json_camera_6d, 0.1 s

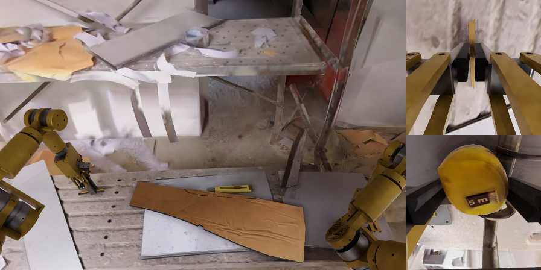R 497 362 944, -4 85 53, 100 4 1, 71. L -432 213 1093, 19 70 69, 15 68 -72, 6. Camera 935, -2 -72 -69
{"right": {"position": [0.497, 0.362, 0.944], "rotation": [0.008, -0.529, 0.849, 0.999, 0.036, 0.012], "gripper": 0.071}, "left": {"position": [-0.432, 0.213, 1.093], "rotation": [0.971, -0.239, -0.020, 0.152, 0.677, -0.720], "gripper": 0.006}}

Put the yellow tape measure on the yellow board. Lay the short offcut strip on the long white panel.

{"right": {"position": [0.497, 0.340, 0.924], "rotation": [0.010, -0.533, 0.846, 0.999, 0.035, 0.010], "gripper": 0.050}, "left": {"position": [-0.432, 0.197, 1.079], "rotation": [0.971, -0.239, -0.021, 0.151, 0.676, -0.721], "gripper": 0.002}}
